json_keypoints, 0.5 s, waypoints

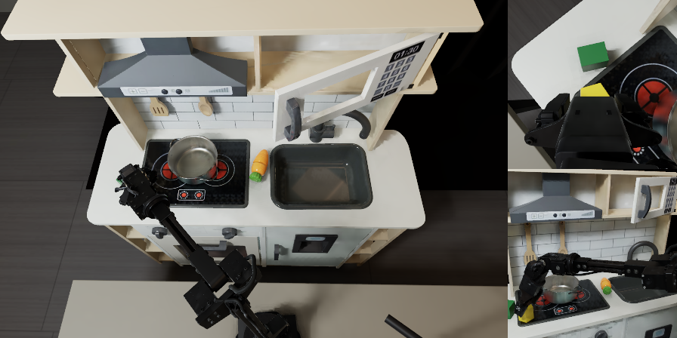R 322 271 51, 31 31 -90, 71 -70 1, 52. Camera 0 -1 736, 46 1 -89, -6 -100 -4
{"arm": {"points": [285.0, 234.6, 159.1, 296.8, 296.5, 50.9, 347.6, 246.1, 51.3]}}

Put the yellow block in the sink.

{"arm": {"points": [291.1, 239.4, 138.1, 302.3, 300.6, 29.4, 352.8, 249.8, 29.7]}}
